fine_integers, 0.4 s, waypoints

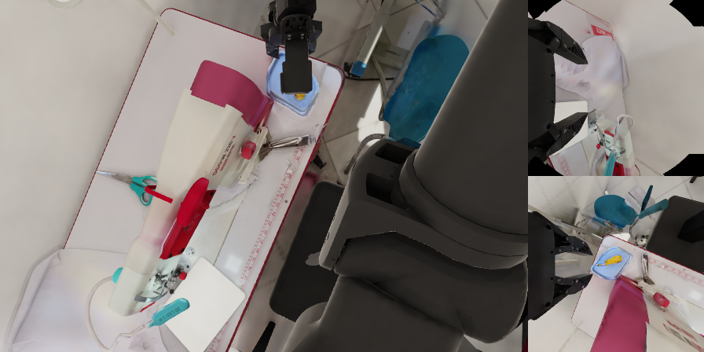R 276 -472 167, 14 -4 -99, 90 43 11, 46. L 272 332 214, 80 -22 -56, -26 -96 0, 108. Camera 96 -239 816, 18 3 -98, -90 -40 -18
27556,-47228,16719,16064,25409,650,4639,27181,33235,21433,26477,-3535,13992,10800

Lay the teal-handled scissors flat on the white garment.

41570,-44819,18758,21712,22746,912,5510,27181,33235,21433,26477,-3535,13992,10800
